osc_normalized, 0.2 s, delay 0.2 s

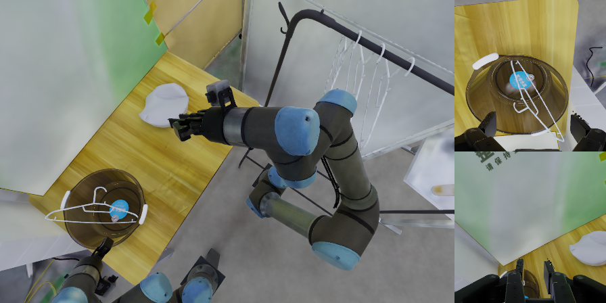R 315 -114 738, 81 22 -55, -10 -87 -48, 27. L 375 357 402, 44 -1 -90, 2 100 0, 88. Camera 85 -6 1239, 17 -23 -96, -80 -61 0

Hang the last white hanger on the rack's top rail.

[0.114, 0.025, -0.042, -0.012, 0.020, 0.024, 0.37, 0.000, 0.000, 0.000, 0.000, 0.000, 0.000, -1.00]
